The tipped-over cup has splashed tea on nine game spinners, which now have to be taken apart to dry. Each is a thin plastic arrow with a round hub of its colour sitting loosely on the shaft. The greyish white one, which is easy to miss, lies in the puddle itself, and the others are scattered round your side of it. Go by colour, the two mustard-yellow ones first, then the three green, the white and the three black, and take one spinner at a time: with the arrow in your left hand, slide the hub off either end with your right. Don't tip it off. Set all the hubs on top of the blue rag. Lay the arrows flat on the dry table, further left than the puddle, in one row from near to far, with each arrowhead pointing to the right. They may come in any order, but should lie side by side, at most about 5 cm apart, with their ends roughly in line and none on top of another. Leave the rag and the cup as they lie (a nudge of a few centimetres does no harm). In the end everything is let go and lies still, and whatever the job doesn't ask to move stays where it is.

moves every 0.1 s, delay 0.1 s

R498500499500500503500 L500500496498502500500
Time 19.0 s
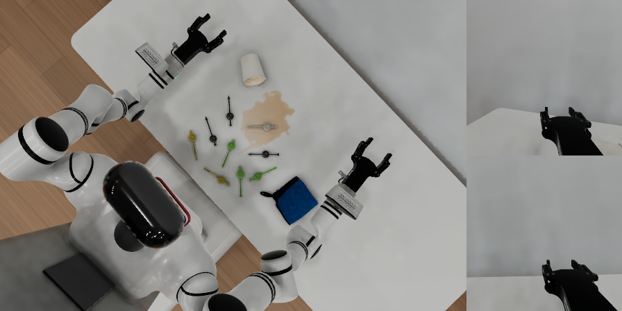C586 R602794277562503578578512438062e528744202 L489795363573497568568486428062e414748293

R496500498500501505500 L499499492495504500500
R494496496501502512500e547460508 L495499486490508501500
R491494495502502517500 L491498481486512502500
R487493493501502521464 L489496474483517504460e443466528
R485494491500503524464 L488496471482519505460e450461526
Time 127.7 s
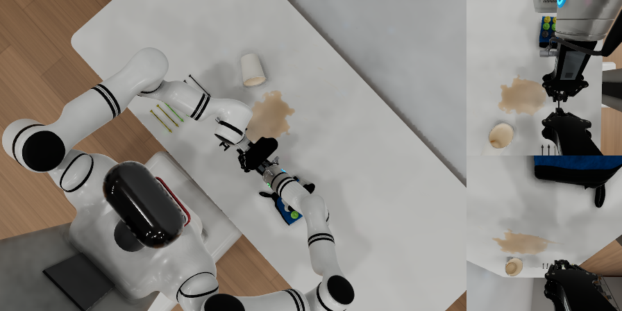C586 R507813276448568552429500429020e551722192 L501815283500600500429500430002e455716307

R524500473 L499501502
R528501467500503500500 L496500508500504500499
R531501461500505501500 L494500514500509500499
R535502454500508501500 L490500524500523500499
R537502451500509502500 L487500530500536500499
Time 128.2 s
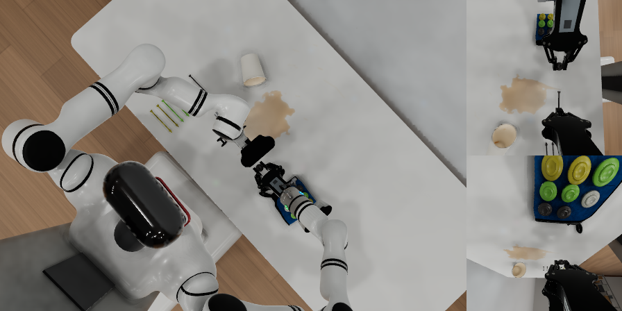C586 R520813262450567555427501431020e551721179 L499815287500600500420500440002e453715309

R536504451500509502500 L485500536500546500499
R534505454500509502500 L485500538500552499499e482483523
R524510465500508502500 L484500539500554500499e482482521
R517515475500506501500 L486498539500554500499
R506513490500503502500 L486499539500554499499
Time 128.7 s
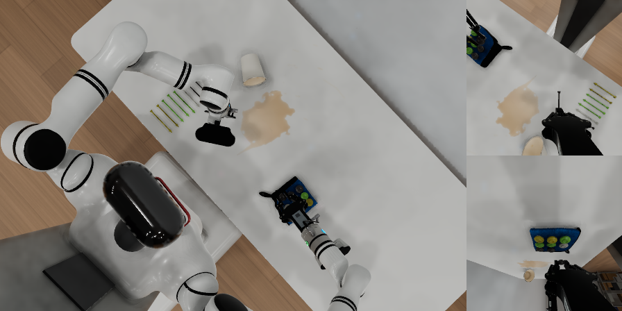C586 R536816241456566561419501441020e547722166 L491816303500600500405500531002e445710319

R501511498 L483500539500554500499
R499506502501500501514 L483500540500554500499
R499503502501500500509 L484500539500554500499
R499500502500500500506 L485502535501553500499
L487504529500554500499
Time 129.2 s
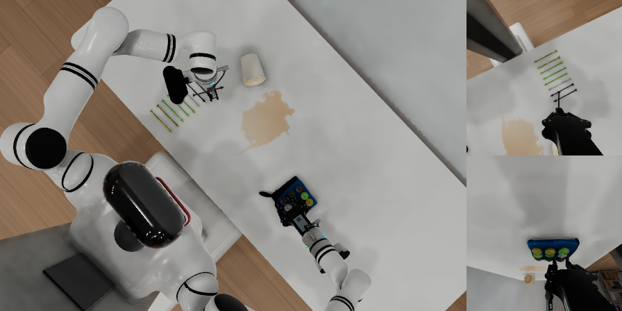C586 R537820239456565562418500443029e545726168 L483815321500600500482500598002e437707324

L492512519500552500499
L495518512500550500499
L498522502499540500499
L500523498499528500499
L500520496499515500499
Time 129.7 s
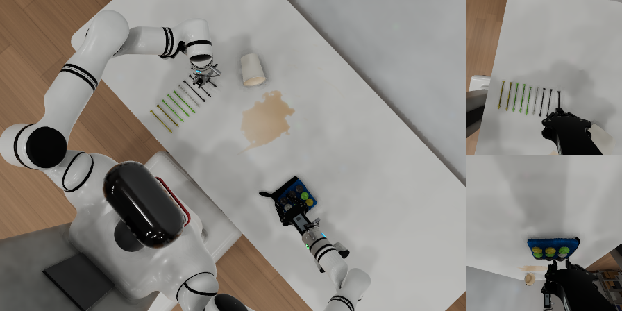C586 R537820240456565562418500443029e545726168 L480822329500600500564500577002e436710323

L500517496500506500499
L500511498500502500514
L500507498500500500512
L500504499500500500509
L500502499
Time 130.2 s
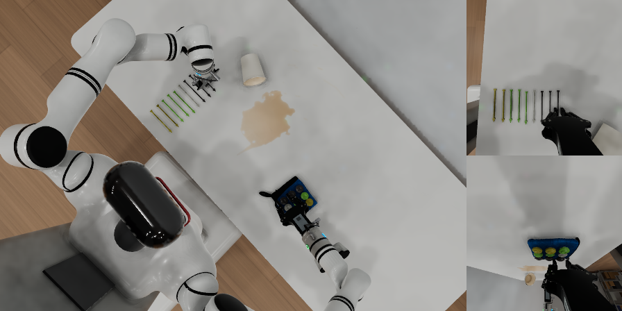C586 R537820240456565562418500443029e545726168 L480828329500600500571500571013e438714321

hold
hold
hold
R500495500 L500496499
R500491500 L500490499
R502482500 L498475500
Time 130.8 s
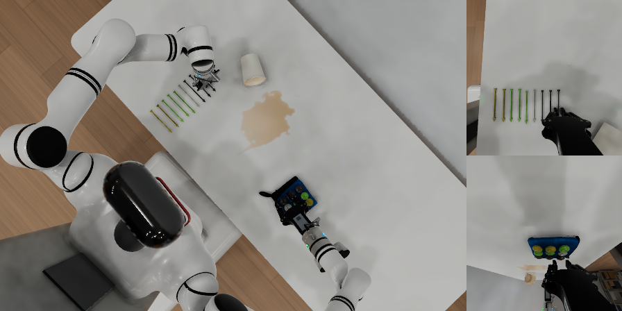C586 R537818240456565562418500442029e546724167 L480827328500600500571500570013e437713321

R502475501 L498464500
R505476507498500498500 L496457496
R508481512496500496500 L492456490
R509488515495500495533 L490462487500500500540
R509493515496499495533 L488468485501500500540
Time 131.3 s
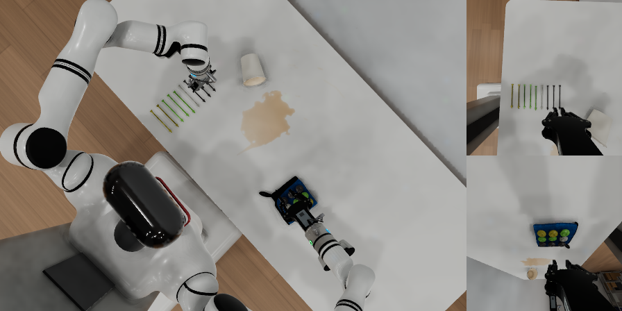C586 R538809244458569560417499444034e549715164 L478810323500600499571501571019e432702327

R506497510498499497522 L491480488501500500536
R503498506499499499505 L494489494501501500516
L497495499501500500506
L499497500
L500499502
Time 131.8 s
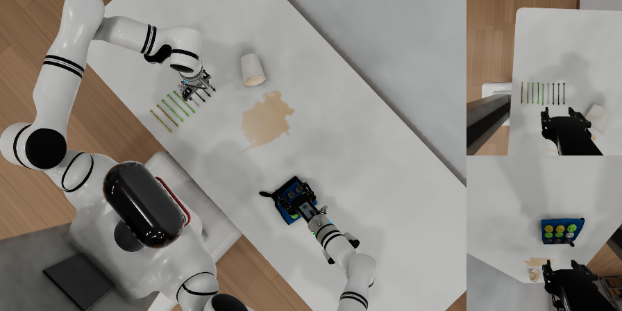C586 R540807248460572557418500443061e552712168 L475803318500600500571500571060e429696329

hold
hold
hold
hold
hold
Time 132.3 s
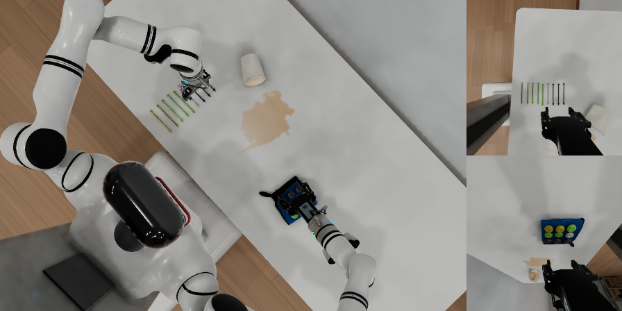C586 R540808247460572557418500443061e552712168 L475803318500600500571500571060e429696329

hold
hold
hold
hold
hold
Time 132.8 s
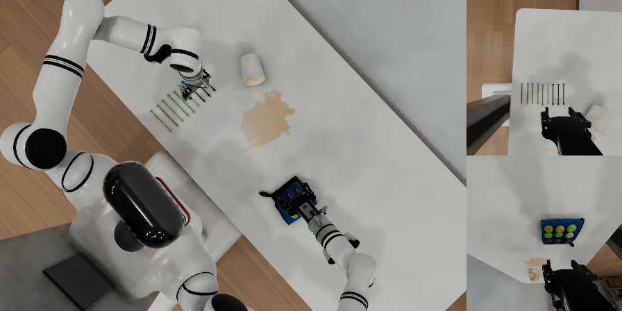C586 R540808247460572557418500443061e552712168 L475803318500600500571500571060e429696329

hold
hold
hold
hold
hold
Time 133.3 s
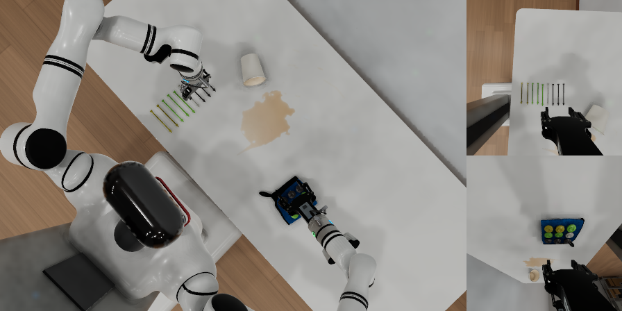C586 R540808247460572557418500443061e552712168 L475803318500600500571500571060e429696329

done
